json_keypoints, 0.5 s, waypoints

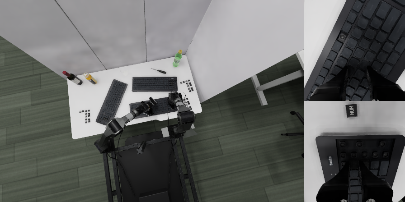R 250 -312 28, -1 0 -100, -100 2 1, 15. L 240 -108 26, 8 -14 -99, -87 -50 0, 33. Camera 49 -102 1230, 20 -4 -98, -19 -98 0
{"right": {"points": [250.8, -311.7, 147.8, 267.1, -312.3, 27.7, 232.5, -311.6, 28.0]}, "left": {"points": [230.5, -91.1, 144.6, 217.7, -120.6, 26.1, 263.3, -94.4, 26.2]}}

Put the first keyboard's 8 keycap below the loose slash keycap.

{"right": {"points": [247.2, -312.1, 163.4, 265.9, -313.2, 43.8, 234.9, -312.9, 43.0]}, "left": {"points": [228.4, -90.1, 133.1, 214.5, -116.8, 14.1, 258.9, -91.2, 14.2]}}
